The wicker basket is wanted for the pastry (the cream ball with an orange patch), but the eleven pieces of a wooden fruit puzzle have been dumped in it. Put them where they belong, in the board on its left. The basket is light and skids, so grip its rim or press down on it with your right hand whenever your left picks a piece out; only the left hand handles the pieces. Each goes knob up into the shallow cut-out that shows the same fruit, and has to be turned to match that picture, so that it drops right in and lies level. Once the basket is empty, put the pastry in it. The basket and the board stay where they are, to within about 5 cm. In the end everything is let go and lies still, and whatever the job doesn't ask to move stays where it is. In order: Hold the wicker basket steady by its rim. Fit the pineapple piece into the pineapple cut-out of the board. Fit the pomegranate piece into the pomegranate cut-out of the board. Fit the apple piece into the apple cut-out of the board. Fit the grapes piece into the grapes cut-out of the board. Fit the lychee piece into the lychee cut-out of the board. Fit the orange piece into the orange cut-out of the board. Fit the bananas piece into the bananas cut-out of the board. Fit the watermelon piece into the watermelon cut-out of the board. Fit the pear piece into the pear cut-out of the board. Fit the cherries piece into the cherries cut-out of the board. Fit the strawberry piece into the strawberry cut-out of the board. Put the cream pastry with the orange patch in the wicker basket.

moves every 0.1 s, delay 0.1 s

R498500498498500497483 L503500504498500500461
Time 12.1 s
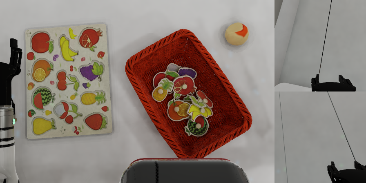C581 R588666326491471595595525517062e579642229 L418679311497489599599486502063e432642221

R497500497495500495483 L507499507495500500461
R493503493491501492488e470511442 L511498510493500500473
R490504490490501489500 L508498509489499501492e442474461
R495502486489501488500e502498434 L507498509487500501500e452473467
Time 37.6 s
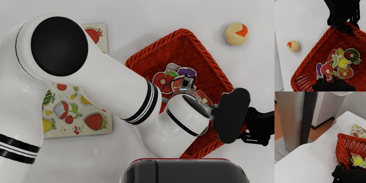C581 R550696259428567481450469581014e619614230 L524696286510593536469537413021e474584276

L504503498
L502501499
hold
hold
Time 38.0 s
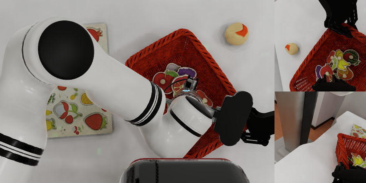C581 R550696259428567481450469581014e619614230 L525697285510593536467537413021e475585276

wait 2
L501502501
L501505502
L501507502
L501507502
L501507502
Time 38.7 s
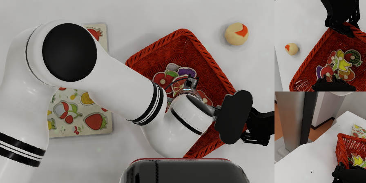C581 R550696259428567481450469581014e619614230 L526699286510593536467537413021e476586275

L500505501
L500505500
L501506501
L501507502499499500500
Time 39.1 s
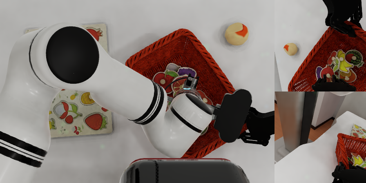C581 R550696259428567481450469581014e619614230 L526701287510593536467537413021e476588275

L501507502
L500507501
L500505500
L500505500
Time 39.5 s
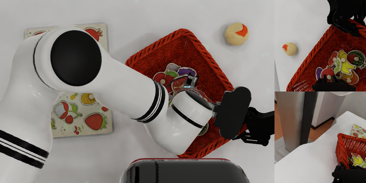C581 R550696259428567481450469581014e619614230 L526703288510593535467537413021e476590275

L500506501
L500507501
L500506501
L500505501
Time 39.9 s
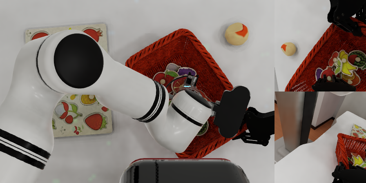C581 R550696259428567481450469581014e619614230 L526705289510593535467536413021e477591274

L500504501
L500504501500500500493
L500504500500500500493
L500502500500500500489
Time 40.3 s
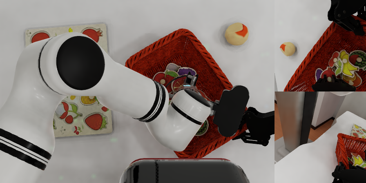C581 R550696259428567481450469581014e619614230 L527707289510593535467537413015e477592274

L500501500499500500491
L499500500499500500492
L499500500500499500495
L500500500500499500495
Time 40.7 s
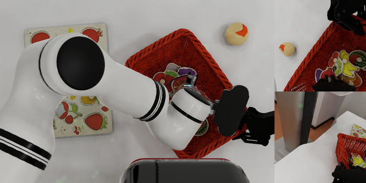C581 R550696259428567481450469581014e619614230 L527707289510593535468536413012e477593274

hold
hold
hold
hold
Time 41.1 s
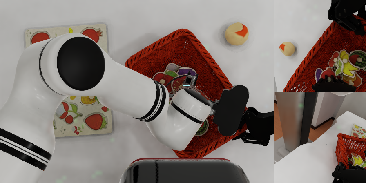C581 R550696259428567481450469581014e619614230 L527707289510593535468536412012e477592274

L500498500
L500496500
L500490500
L500485502
L498477504500498499490
L495470506500495497490
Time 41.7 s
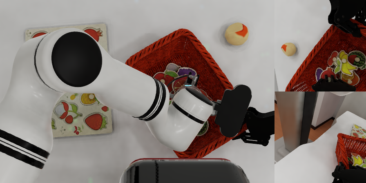C581 R550696259428567481450469581014e619614230 L526701288510594534468535412012e474588276

L486464512499491494490
L477461518498488493490
L471468523498488493490
L469477522498489494490
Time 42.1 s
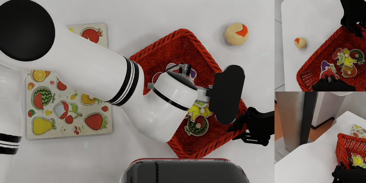C581 R550696259428567481450469581014e619614230 L519688292514594532484534407012e463579279

L469482520497489494490
L481488514498492496490
L479492514498493496490
L474494514497492495490
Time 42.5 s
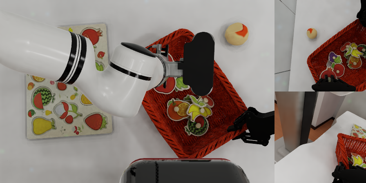C581 R550696259428567481450469581014e619614230 L511683298517594530496531405012e448574280

L465493521497489495490
L476496514498492497490e471500495
L476499513498492496490e471503494
L472501514497491495490
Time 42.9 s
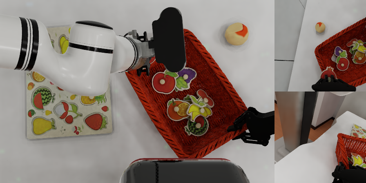C581 R550696259428567481450469581014e619614230 L501681304520594529508528404012e436573278

L463501520496489495490
L477500513498493497490
L477504513498492496490
L474507514497492495490
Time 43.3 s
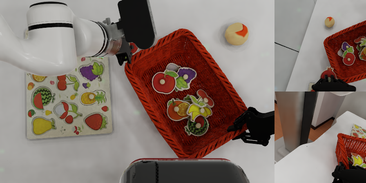C581 R550696259428567481450469581014e619614230 L491682309523594527519523405012e426573275

L463509519496488495490
L477506510497492497490
L479510510496491496490
L477514513496491495490
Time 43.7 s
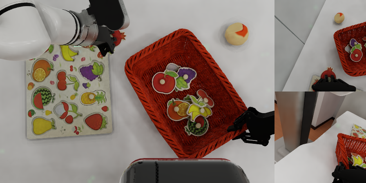C581 R550696259428567481450469581014e619614230 L481684316525593526531518407012e418577272

L469520514495488495490
L483513506496493496490e488520492
L484518504495492496490e491525492
L483526506495491496490
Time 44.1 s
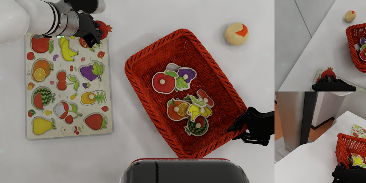C581 R550696259428567481450469581014e619614230 L473690322528593525543511410012e414585269

L478531505494490496490
L489521501496494496490
L495519499497495497490
L498519499498497498490
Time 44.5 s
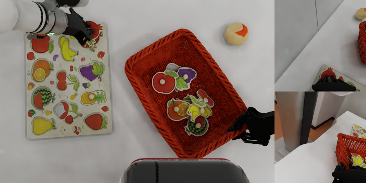C581 R550696259428567481450469581014e619614230 L466699324529593523552505415012e413594267

L498518499498497499490
L499515498498498499490
L499512499498499499490e503515496
L499510499498498499490
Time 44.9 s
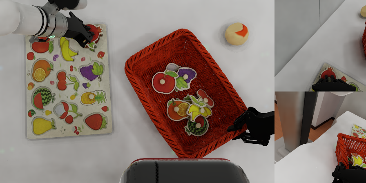C581 R550696259428567481450469581014e619614230 L465705325530593522555502416012e415600266

L498510497
L499509498
L499508500499499499490
L499508499
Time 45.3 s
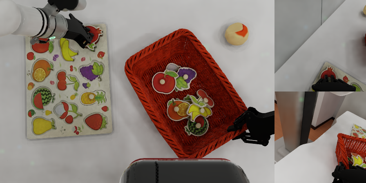C581 R550696259428567481450469581014e619614230 L465708325530593522556501417012e416603265

L499506498
L501503498
hold
hold
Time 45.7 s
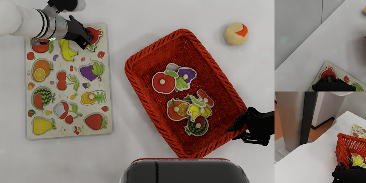C581 R550696259428567481450469581014e619614230 L464710324530593521556500417012e416605265

hold
hold
L500500500500499500490
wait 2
L498501500500499500490
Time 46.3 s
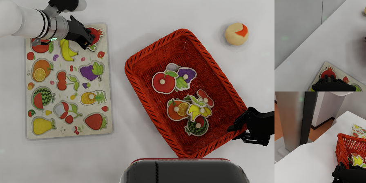C581 R550696259428567481450469581014e619614230 L465710324531593521557500418012e416605265

hold
hold
hold
hold
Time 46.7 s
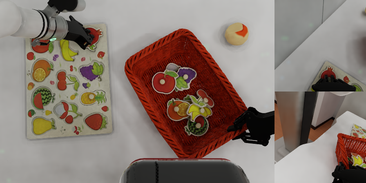C581 R550696259428567481450469581014e619614230 L464710324531593521557500418012e416605265

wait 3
L500501500
hold
L501501500
L502502500
L501502500
hold
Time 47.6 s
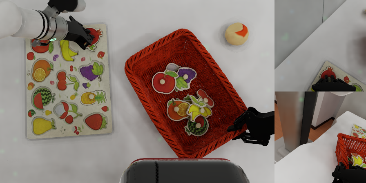C581 R550696259428567481450469581014e619614230 L464710324530593521557500418012e416605265

L500501500
hold
hold
hold
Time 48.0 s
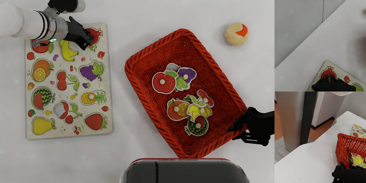C581 R550696259428567481450469581014e619614230 L464711324530593521557500418012e417605265

hold
hold
L500500500500500500514
L500500500500500500510
L500500500500500500507
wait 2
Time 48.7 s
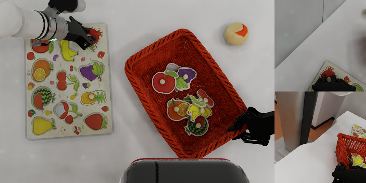C581 R550696259428567481450469581014e619614230 L464711324530593521557500418021e416605265

hold
L500494500
L500488500
L499484501500496500500
L498481501499493500500
L499480502498490500500
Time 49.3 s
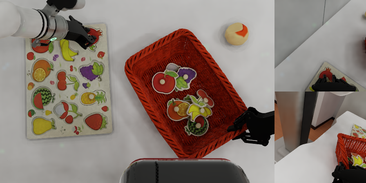C581 R550696259428567481450469581014e619614230 L466705323531593521562497422021e414600265

L499481503497486500500
L502481501497484500500
L503480501497484499500
L505479501498484499500e498481502
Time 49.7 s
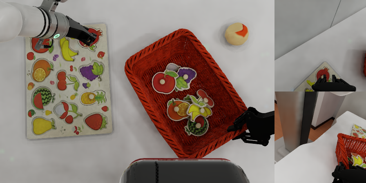C581 R550696259428567481450469581014e619614230 L467699322527594521579491440021e413592267

L505480499498483499500e499482502
L506483496498485500500
L507484496498484499500
L510484496498484499500
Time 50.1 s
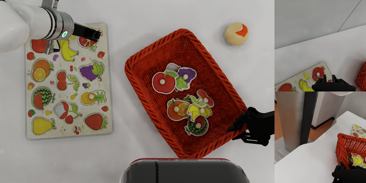C581 R550696259428567481450469581014e619614230 L470692319524594523593485465021e414584269

L510485495498484499500
L511487494498484499500
L511489493498484499500
L513490492498484499500
